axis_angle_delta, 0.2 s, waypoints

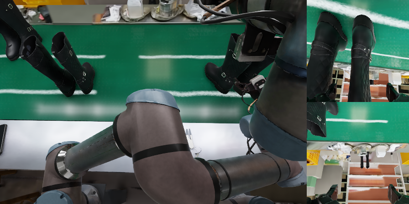R 443 -138 604, 91 3 -42, -3 100 0, 88. L 532 -396 203, 92 15 -36, -19 98 -8, 88. Camera 79 3 780, 48 3 -88, 3 -100 -2

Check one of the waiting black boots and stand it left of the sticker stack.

right position: 0.0 0.0 0.0
left position: 0.9 0.2 -0.2; rotation: 0.29 -0.96 0.00 2.1; gripper: 8.8
